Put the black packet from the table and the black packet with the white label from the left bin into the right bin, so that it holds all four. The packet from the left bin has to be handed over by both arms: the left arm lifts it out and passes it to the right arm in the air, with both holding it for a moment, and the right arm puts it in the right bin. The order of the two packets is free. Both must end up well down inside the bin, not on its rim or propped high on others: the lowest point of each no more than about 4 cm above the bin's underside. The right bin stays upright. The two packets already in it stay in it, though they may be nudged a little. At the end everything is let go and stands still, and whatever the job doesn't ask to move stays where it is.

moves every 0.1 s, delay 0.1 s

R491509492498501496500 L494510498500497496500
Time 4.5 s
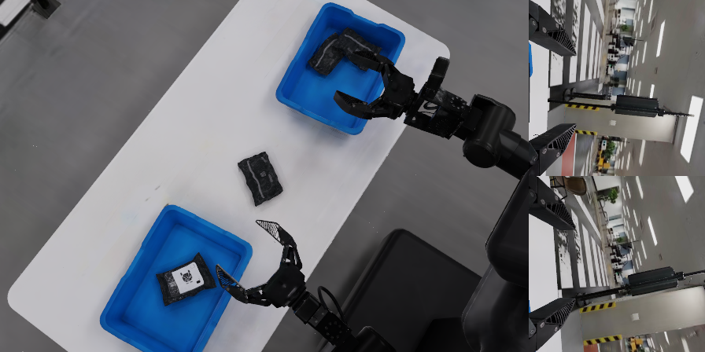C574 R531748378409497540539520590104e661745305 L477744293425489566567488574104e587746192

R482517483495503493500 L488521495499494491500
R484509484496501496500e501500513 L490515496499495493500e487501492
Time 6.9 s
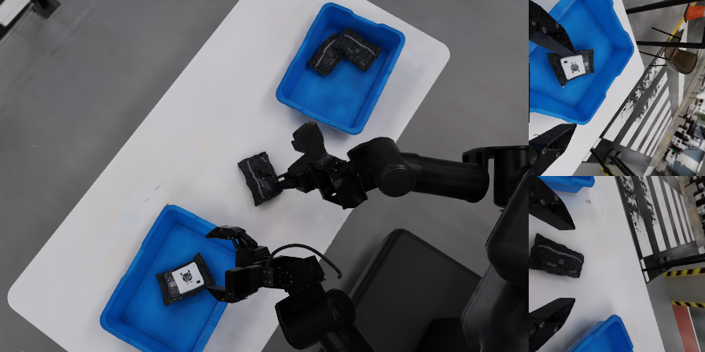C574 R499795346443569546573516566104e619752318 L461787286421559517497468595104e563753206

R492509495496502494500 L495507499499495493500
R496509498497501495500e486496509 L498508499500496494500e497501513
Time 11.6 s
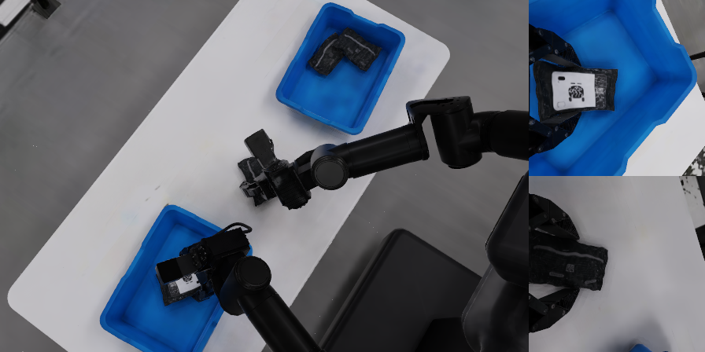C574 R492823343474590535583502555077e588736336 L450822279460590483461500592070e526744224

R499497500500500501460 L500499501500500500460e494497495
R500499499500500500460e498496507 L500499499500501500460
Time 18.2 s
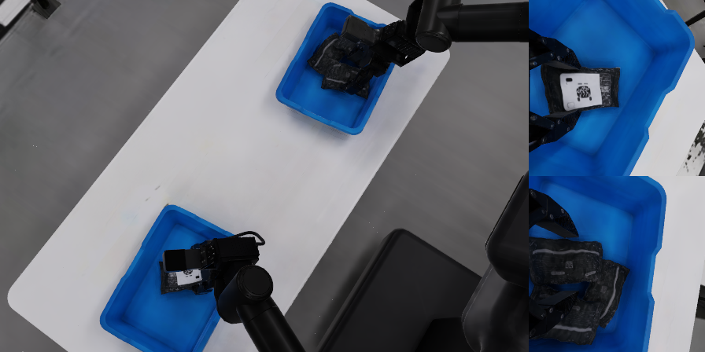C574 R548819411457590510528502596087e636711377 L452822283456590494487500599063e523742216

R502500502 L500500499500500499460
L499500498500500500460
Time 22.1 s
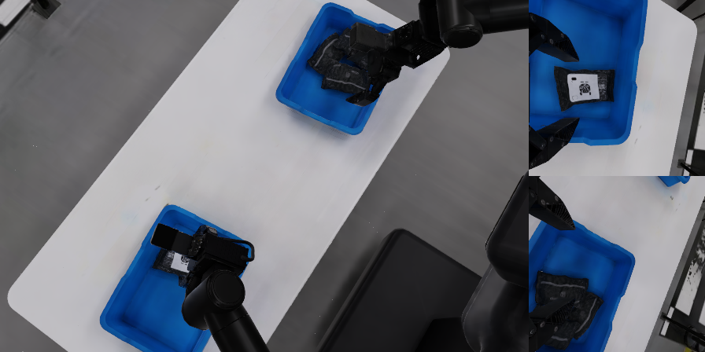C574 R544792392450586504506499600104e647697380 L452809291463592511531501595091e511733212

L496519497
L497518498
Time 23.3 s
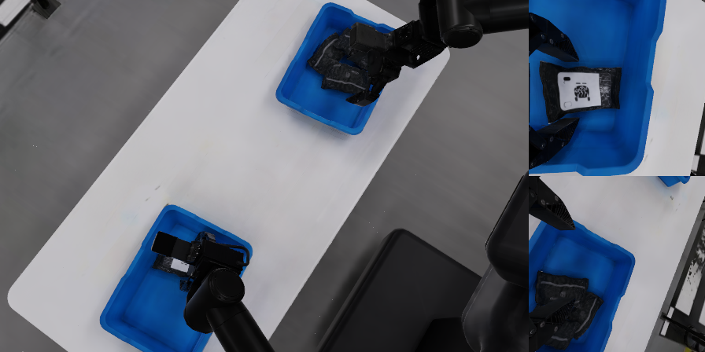C574 R544792392450586504506499600104e647697380 L450823289464593511530501595091e512734216

L500503501
hold
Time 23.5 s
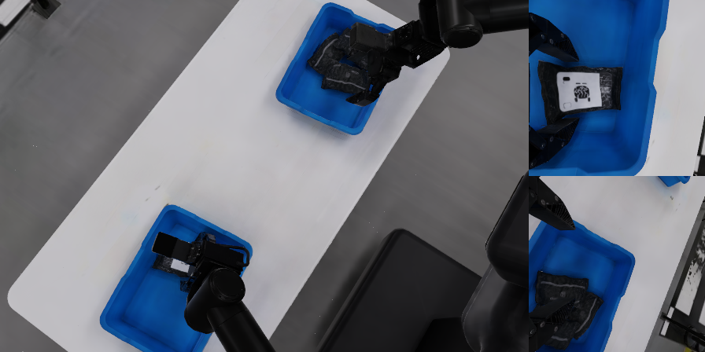C574 R544792392450586504506499600104e647697380 L450824289464593511530501595091e512734217

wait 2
L499501500
hold
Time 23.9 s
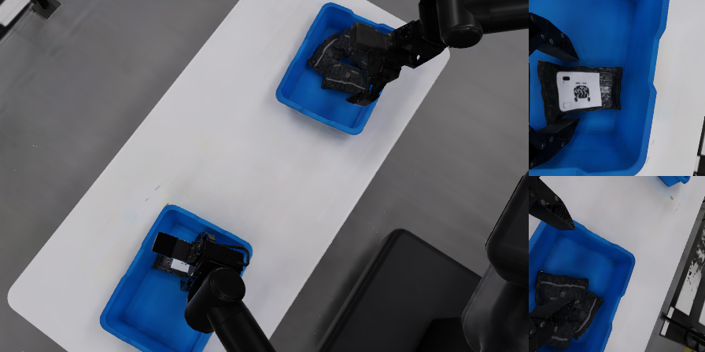C574 R544792392450586504506499600104e647697380 L450824290464593511530501595091e512734217

L500502500
L500502500
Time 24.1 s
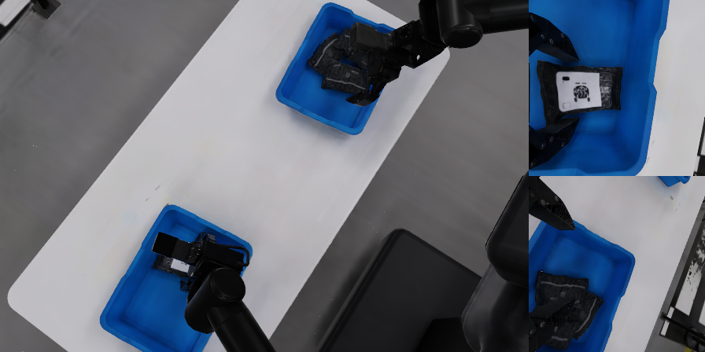C574 R544792392450586504506499600104e647697380 L450824290464593511530501595091e512734217

L500502500
L500502500
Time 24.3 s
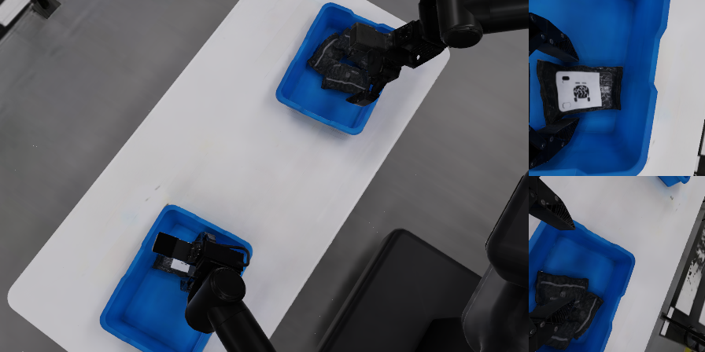C574 R544792392450586504506499600104e647697380 L450825290464593511530500595091e513734217

L500502500
L500502500
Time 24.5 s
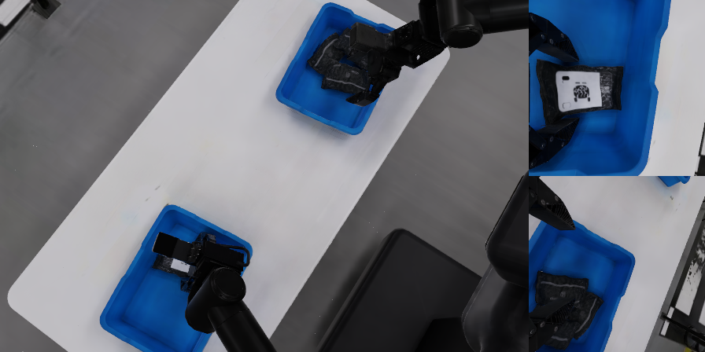C574 R544792392450586504506499600104e647697380 L450825290464593511530500595091e513734217

L500503500
L500503499
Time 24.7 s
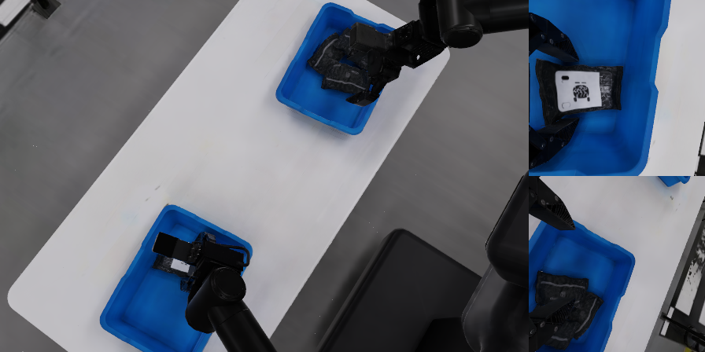C574 R544792392450586504506499600104e647697380 L450825290464592511530500595091e513734217

L500500500
hold
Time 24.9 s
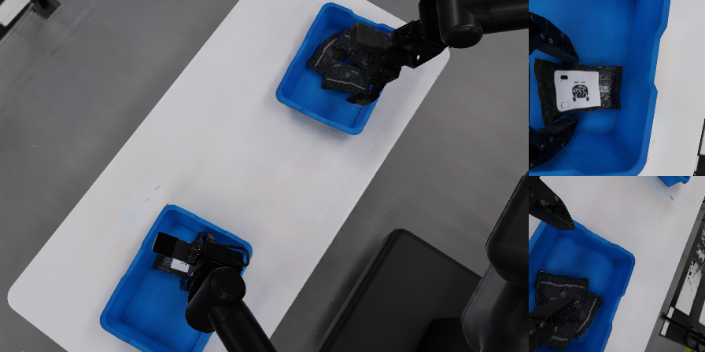C574 R544792392450586504506499600104e647697380 L450825290464592511530500595091e513734217

hold
hold
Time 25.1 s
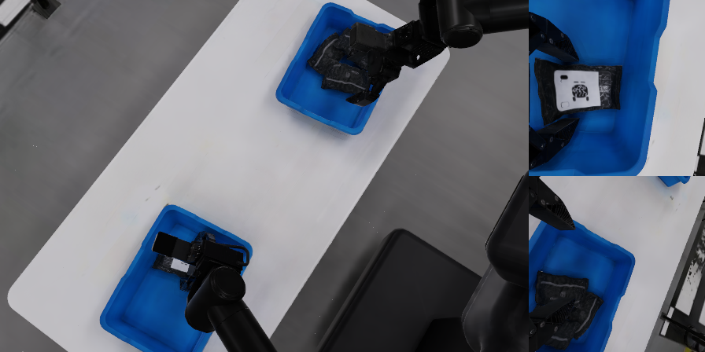C574 R544792392450586504506499600104e647697380 L450825290464592511530500595091e512734218

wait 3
L500498500500500500495
L500496500500500500495
L499496500501500500488
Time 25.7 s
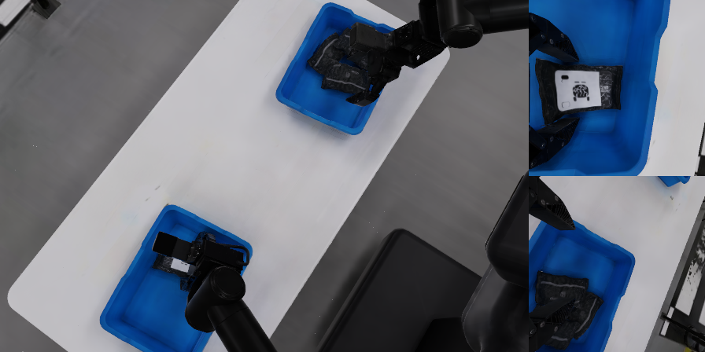C574 R544792392450586504506499600104e647697380 L450825290464593511530501595090e512734218

L498496499501500500490
L499497498500500500485
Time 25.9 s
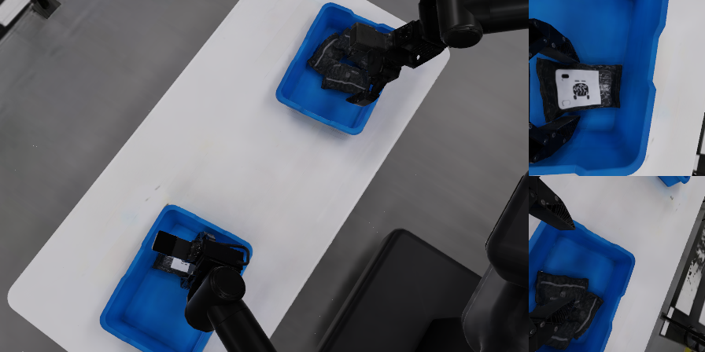C574 R544792392450586504506499600104e647697380 L450824290464593511530500595083e512734217

L499498499500500501489
L498499498500499501460
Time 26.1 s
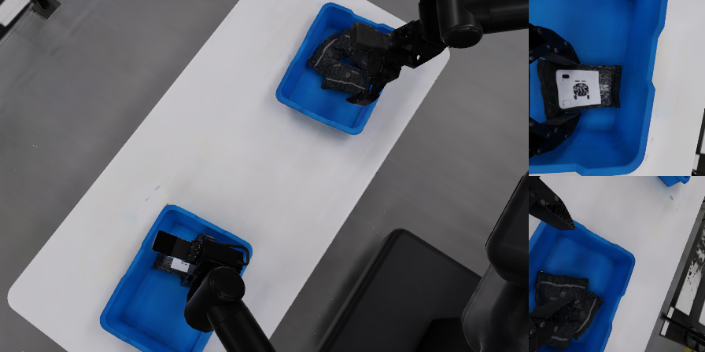C574 R544792392450586504506499600104e647697380 L450823291464593512530500595075e512734217

L499500497500499500460
L500501495499500500460
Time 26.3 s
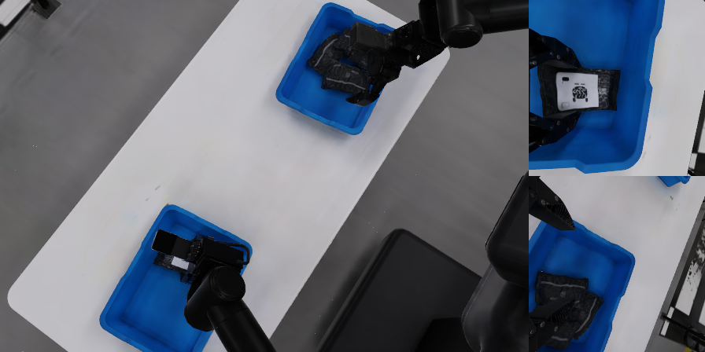C574 R544792392450586504506499600104e647697380 L450823291463592512530500595065e512734217

L500502496499500500460
L500502496499500500460
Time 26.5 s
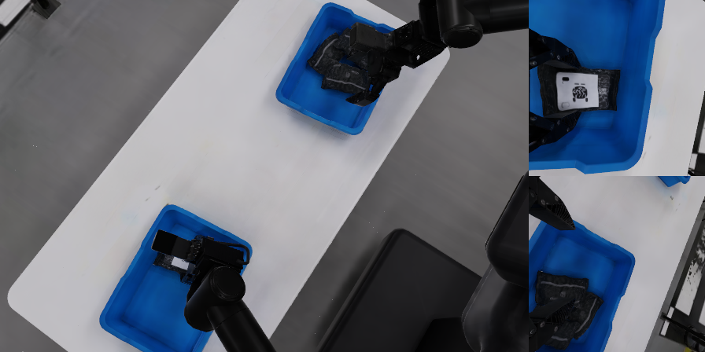C574 R544792392450586504506499600104e647697380 L450823291463592512530500595064e512734217

L500502497
L500502497
L500501497
L500501497
L500501497
L500501497
L500501497
L500501497
L500501497
L500501497
L500500497
L500498497
L500497498
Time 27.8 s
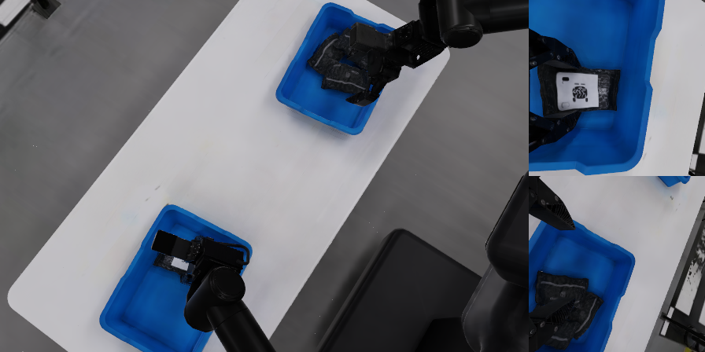C574 R544792392450586504506499600104e647697380 L450823290463592511530501595064e512734217

L500495501
L500493502
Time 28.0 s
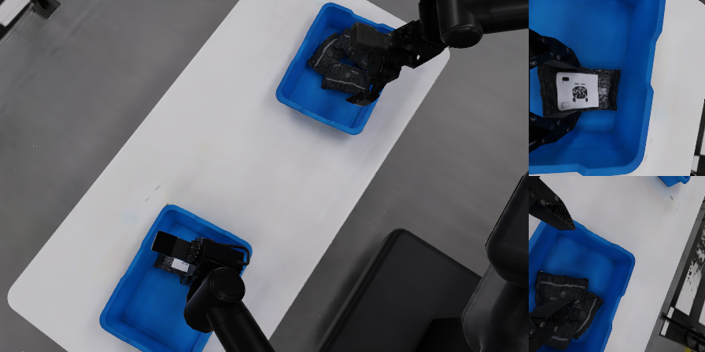C574 R544792392450586504506499600104e647697380 L450822289463593510530501595064e512734216

L499492503
L498494503
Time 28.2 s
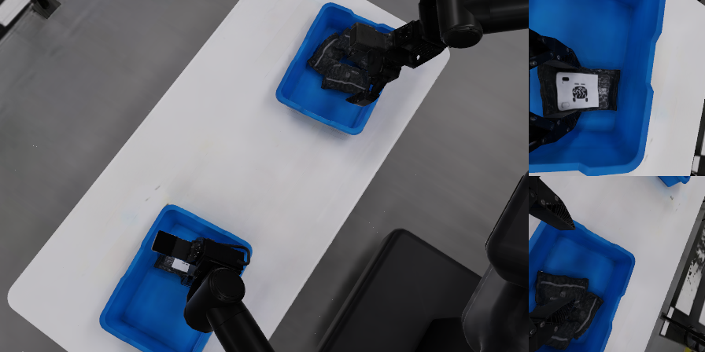C574 R544792392450586504506499600104e647697380 L450822289464593510530502595064e512734216

L499496503
L499496503
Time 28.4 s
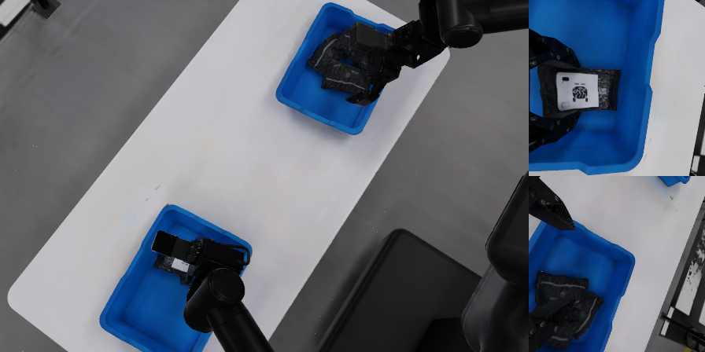C574 R544792392450586504506499600104e647697380 L450821289464593510530501595064e512734216

L499496503
L498497503
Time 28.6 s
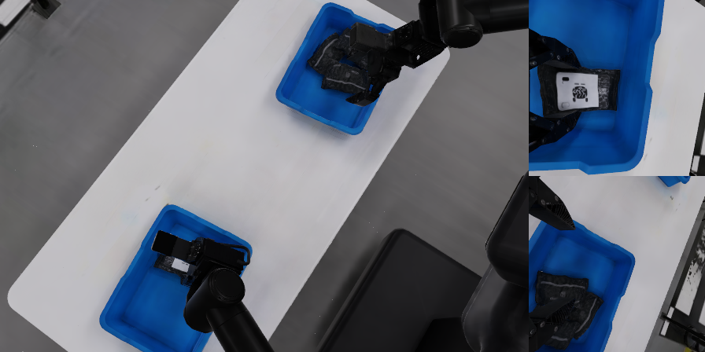C574 R544792392450586504506499600104e647697380 L450821289464593510530501595064e512734216

L498497503
L498497502
L499498502
L499498502
hold
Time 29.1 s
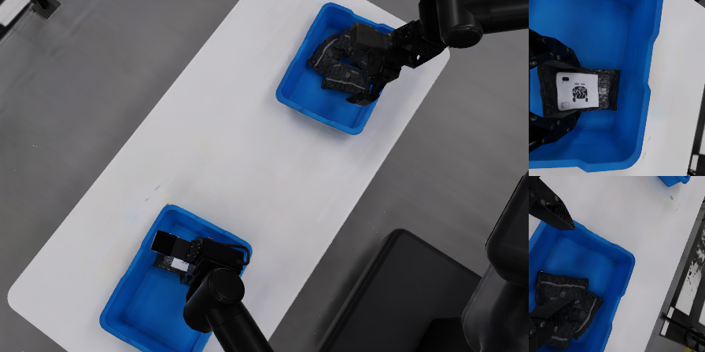C574 R544792392450586504506499600104e647697380 L450821290463592511530501595064e512734216

hold
hold
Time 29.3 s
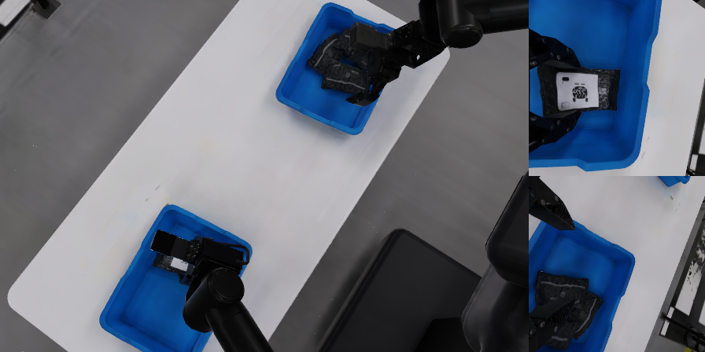C574 R544792392450586504506499600104e648697380 L450820290463592511530501595064e512734215

hold
R498498495500498501500 L501494500501501500490
R496495491501496502500 L501488501501503500490
R495494488501495502500 L501481500499505501490
